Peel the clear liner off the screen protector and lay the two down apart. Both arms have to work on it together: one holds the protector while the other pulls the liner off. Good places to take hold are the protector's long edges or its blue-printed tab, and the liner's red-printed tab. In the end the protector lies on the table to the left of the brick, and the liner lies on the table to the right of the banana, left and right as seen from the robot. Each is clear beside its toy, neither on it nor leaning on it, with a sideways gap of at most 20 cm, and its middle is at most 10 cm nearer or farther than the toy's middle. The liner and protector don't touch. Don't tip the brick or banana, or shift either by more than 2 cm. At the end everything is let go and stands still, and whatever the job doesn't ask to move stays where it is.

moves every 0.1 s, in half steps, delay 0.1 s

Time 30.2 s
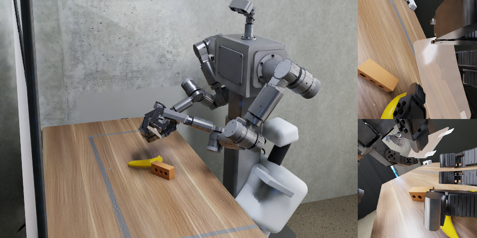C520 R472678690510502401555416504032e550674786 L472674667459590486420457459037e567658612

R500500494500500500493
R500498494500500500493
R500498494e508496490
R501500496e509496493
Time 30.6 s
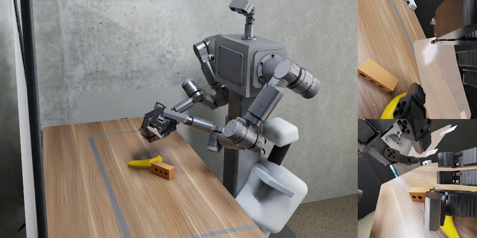C520 R473678689510502400555417504024e550674785 L472674667459590486420457459037e567658612

R502500494
R500500494
R500500494
R501500496
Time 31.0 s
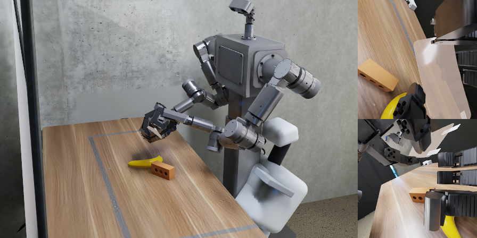C520 R473678687510502401555416504024e551673783 L472674667459590486420457459037e567658612

R501498496
R499498496
R499500496500500500488
R499500496500500500488
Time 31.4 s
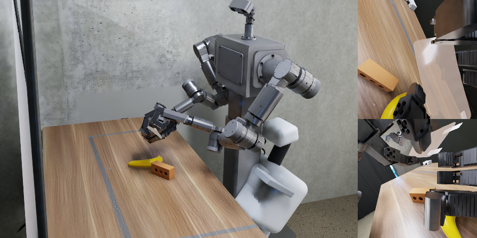C520 R473678687510502401555416504018e551673783 L472674667459590486420457459037e567658612

R501500496
R501500498500500500494
R501500498500500500494
hold
